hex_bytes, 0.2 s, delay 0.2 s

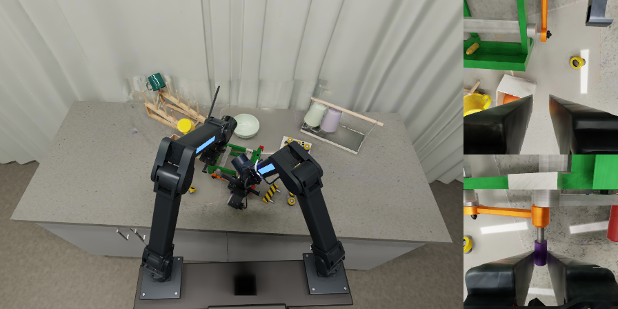R 9 1005 496, -36 92 14, 87 39 -29, 14. L -95 876 569, -30 93 20, -31 10 -95, 17. Camera 1059, 0 83 56, 100 0 0

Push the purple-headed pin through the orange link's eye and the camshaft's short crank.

83A7FD805800800800FFF800800800800800800CCA
